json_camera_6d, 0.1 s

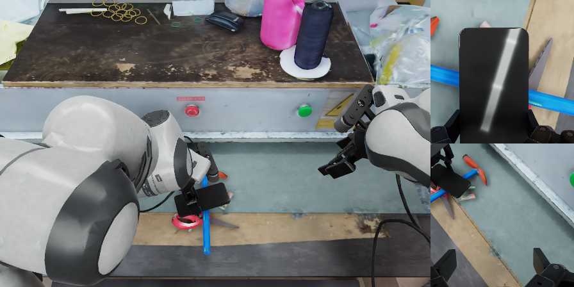R 268 34 772, -36 31 88, 62 -63 47, 88. L -60 172 972, 21 65 73, 29 67 -68, 74. Camera 933, 0 -59 -80
{"right": {"position": [0.268, 0.034, 0.772], "rotation": [-0.699, -0.715, -0.035, 0.620, -0.629, 0.468], "gripper": 0.088}, "left": {"position": [-0.060, 0.172, 0.972], "rotation": [0.934, -0.355, 0.051, 0.292, 0.669, -0.683], "gripper": 0.074}}

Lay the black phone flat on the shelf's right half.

{"right": {"position": [0.268, 0.034, 0.772], "rotation": [-0.698, -0.715, -0.035, 0.621, -0.629, 0.468], "gripper": 0.088}, "left": {"position": [-0.061, 0.133, 0.920], "rotation": [0.922, -0.379, 0.083, 0.330, 0.654, -0.681], "gripper": 0.034}}
